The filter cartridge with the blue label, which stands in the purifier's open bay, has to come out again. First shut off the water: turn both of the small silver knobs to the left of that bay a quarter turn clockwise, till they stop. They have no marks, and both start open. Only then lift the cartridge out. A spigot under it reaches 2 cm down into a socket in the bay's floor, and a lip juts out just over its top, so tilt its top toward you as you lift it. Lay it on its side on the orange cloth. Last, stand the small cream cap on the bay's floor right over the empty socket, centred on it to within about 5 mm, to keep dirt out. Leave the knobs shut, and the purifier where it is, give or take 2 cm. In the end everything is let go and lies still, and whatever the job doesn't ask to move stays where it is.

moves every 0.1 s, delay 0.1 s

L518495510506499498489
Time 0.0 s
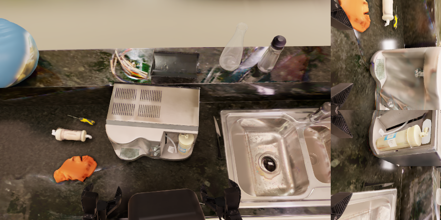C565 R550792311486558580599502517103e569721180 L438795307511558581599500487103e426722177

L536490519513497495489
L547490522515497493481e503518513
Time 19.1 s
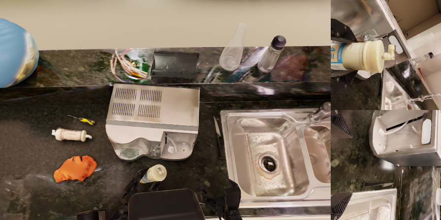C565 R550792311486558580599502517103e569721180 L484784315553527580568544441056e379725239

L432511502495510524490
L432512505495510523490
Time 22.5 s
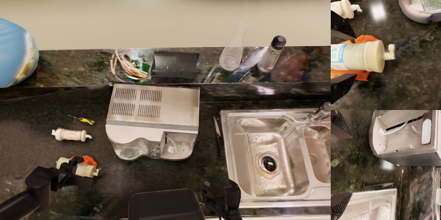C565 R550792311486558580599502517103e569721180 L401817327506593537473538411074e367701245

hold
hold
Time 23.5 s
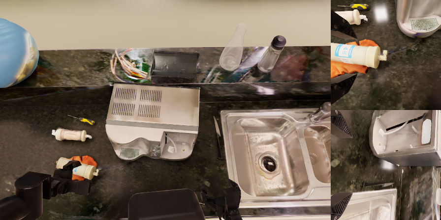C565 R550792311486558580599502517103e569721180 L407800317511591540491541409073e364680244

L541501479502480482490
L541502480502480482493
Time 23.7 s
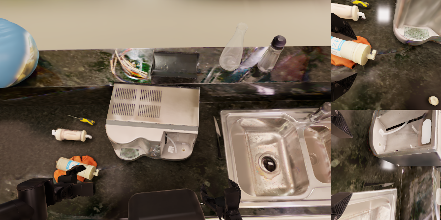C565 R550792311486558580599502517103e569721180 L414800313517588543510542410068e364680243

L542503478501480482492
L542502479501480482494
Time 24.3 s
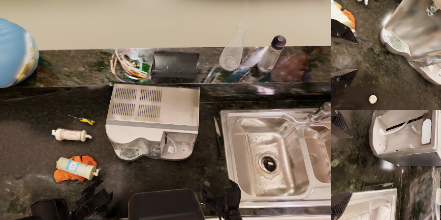C565 R550792311486558580599502517103e569721180 L439801302527577559564531430054e365691241

L541514474500481483494
L540516474500481483500
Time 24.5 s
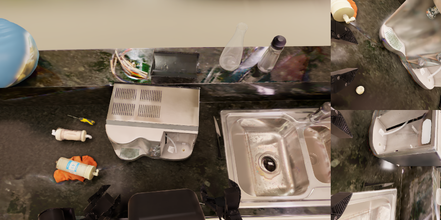C565 R550792311486558580599502517103e569721180 L447802299527572564577523441051e366700239

L540518474500482483495
L540519475500483483500e528550466
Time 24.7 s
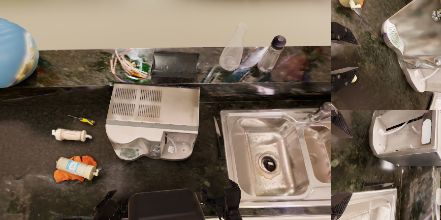C565 R550792311486558580599502517103e569721180 L454805295527568568587514452048e370710235

L530516480499488488500e524536470
L518512484498491493500
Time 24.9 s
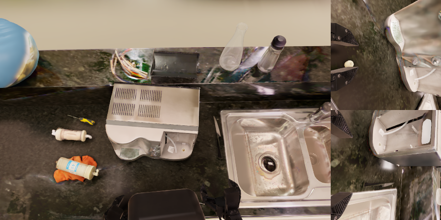C565 R550792311486558580599502517103e569721180 L462808291527565571592504462046e375718230

L507504494500496497500
L503501498
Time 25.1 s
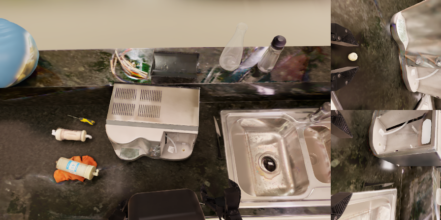C565 R550792311486558580599502517103e569721180 L464810288526564572594500467045e378722226

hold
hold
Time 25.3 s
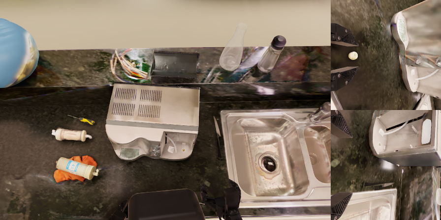C565 R550792311486558580599502517103e569721180 L465810288525564572594500467045e378723226

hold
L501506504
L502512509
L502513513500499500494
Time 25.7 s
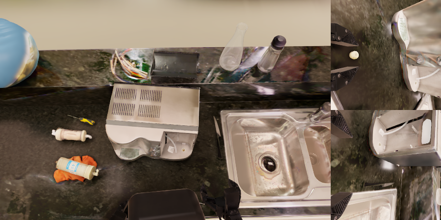C565 R550792311486558580599502517103e569721180 L465812288526564572594499467045e379724226

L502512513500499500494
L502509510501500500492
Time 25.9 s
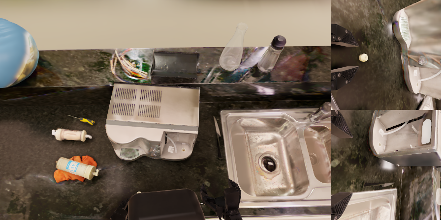C565 R550792311486558580599502517103e569721180 L466815291526565572594499467042e380726226

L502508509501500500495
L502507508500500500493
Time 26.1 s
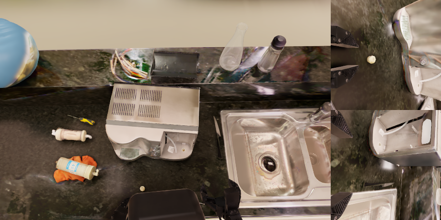C565 R550792311486558580599502517103e569721180 L466817292526564572594499467038e382727226

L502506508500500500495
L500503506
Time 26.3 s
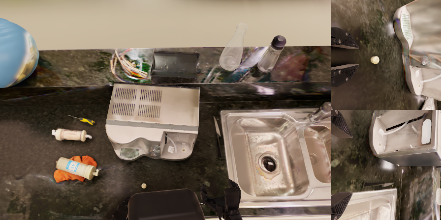C565 R550792311486558580599502517103e569721180 L467818293526564572594499467034e382728227

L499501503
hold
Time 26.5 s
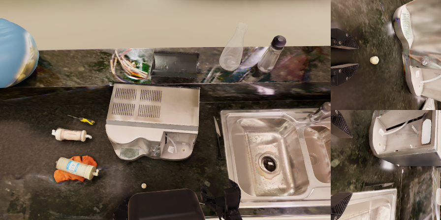C565 R550792311486558580599502517103e569721180 L467819294526564572594499467033e383729227

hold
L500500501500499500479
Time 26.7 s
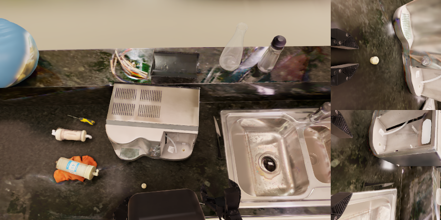C565 R550792311486558580599502517103e569721180 L467819294526564572594499467032e383729227

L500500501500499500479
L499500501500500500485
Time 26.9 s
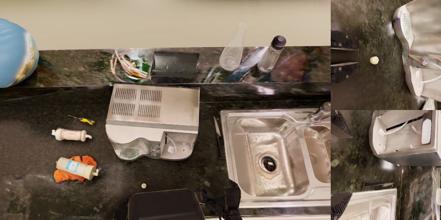C565 R550792311486558580599502517103e569721180 L467819294526564572594499467022e383729227

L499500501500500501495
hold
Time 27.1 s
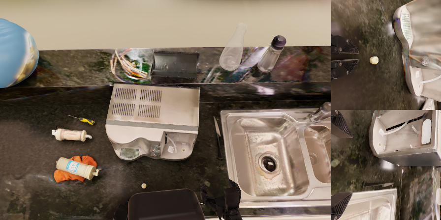C565 R550792311486558580599502517103e569721180 L467819294525565572594500467013e383729227

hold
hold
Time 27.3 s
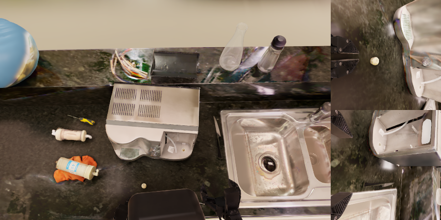C565 R550792311486558580599502517103e569721180 L467819294525565572594500467012e383729227

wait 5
L507495508500500500523
L515490515500500500523
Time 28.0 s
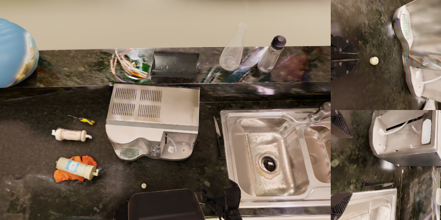C565 R550792311486558580599502517103e569721180 L467819295525565572594500467015e383729227

L517489522501500499524
L514493524501500499513
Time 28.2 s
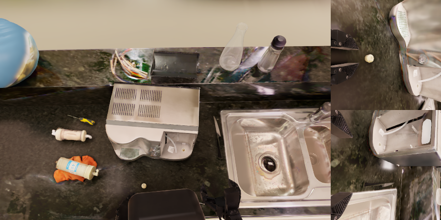C565 R550792311486558580599502517103e569721180 L470817298525565572594500467032e384731228

L510498524501500499505
L509500523
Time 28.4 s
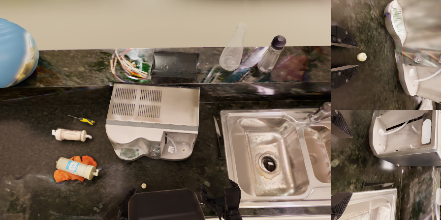C565 R550792311486558580599502517103e569721180 L473816302525565572594500467040e386733230

L505504517500500500495
L504505513500500500495
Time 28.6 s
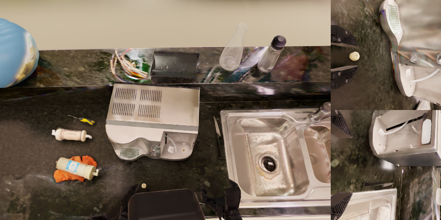C565 R550792311486558580599502517103e569721180 L474816306525564572594500467040e387734232

L503507509500500500493
L503507508500500500495
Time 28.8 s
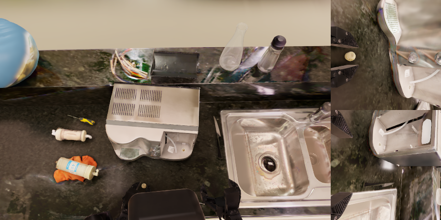C565 R550792311486558580599502517103e569721180 L475817309525564572594500467036e389736233

L501505505
L500502502
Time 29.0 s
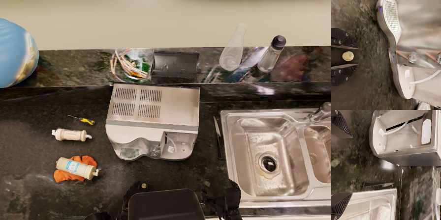C565 R550792311486558580599502517103e569721180 L476818310525564572594500467033e389737233

hold
hold
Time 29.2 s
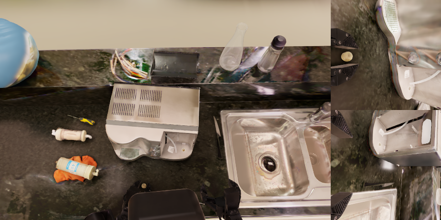C565 R550792311486558580599502517103e569721180 L476818311525564572594500467033e390737233

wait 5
L500501500500500500479
L500500500500500500479
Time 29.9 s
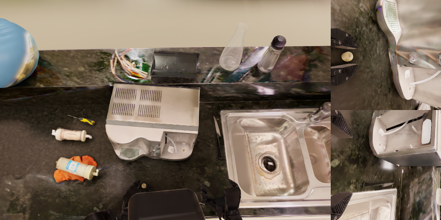C565 R550792311486558580599502517103e569721180 L476819310525564572594500467030e390737233

L500500500500500500485
L500500500500500500492
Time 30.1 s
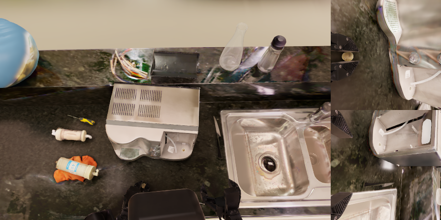C565 R550792311486558580599502517103e569721180 L476819310525564572594500467019e390737233

L500500500500500500492
L500500500500500500492
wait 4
L504487502
L508474504
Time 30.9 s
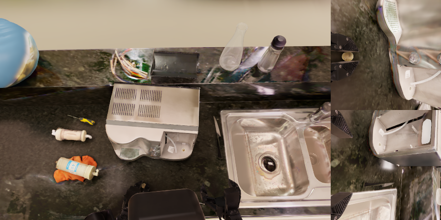C565 R550792311486558580599502517103e569721180 L476818310525565572594500467019e390737234

L524473516501497500490
L537481524501495500490
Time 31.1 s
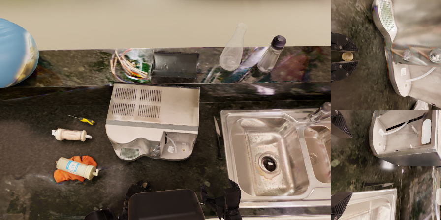C565 R550792311486558580599502517103e569721180 L478814311524565572595501468019e390738235

L550481528501494498490
L550483530501494498490
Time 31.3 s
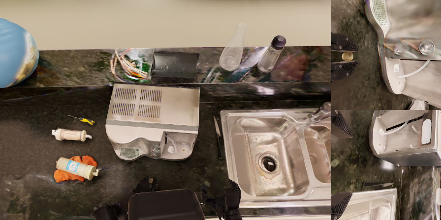C565 R550792311486558580599502517103e569721180 L486810316521565573596501472019e397743237

L552483530501494498490e558528512
L551484530501493499490e562524512
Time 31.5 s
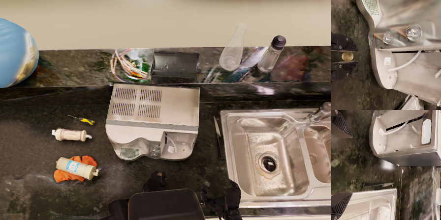C565 R550792311486558580599502517103e569721180 L496808321518565574597501476019e408749240

L548485529501493499490
L545487530501495499490
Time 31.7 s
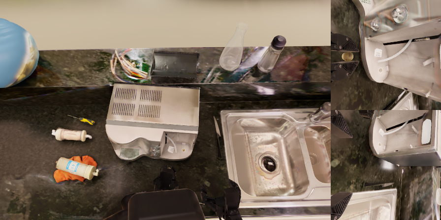C565 R550792311486558580599502517103e569721180 L506805327515565575598500480019e420753242

L533493531501497499490
L522498530
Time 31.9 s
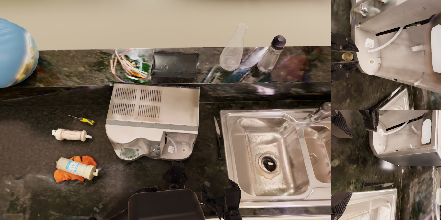C565 R550792311486558580599502517103e569721180 L515803332513564575599500483019e429755246

L511502523
L506501515
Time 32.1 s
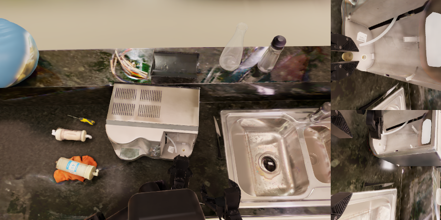C565 R550792311486558580599502517103e569721180 L518804337513564576599500484019e434755249

L502501507
L500500503e499499507
